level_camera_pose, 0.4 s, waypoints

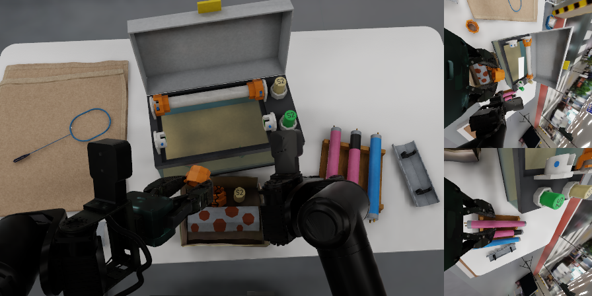R 218 779 276, 53 70 47, 84 -52 -18, 32. L -49 622 215, 47 65 60, 88 -38 -28, 41. Camera 824, -1 91 41, 100 1 0
R554695319553570547584448482032 L488655304547565560588462472041

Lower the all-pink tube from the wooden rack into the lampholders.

R559698323553569550584448482033 L488655304547565560588462472036
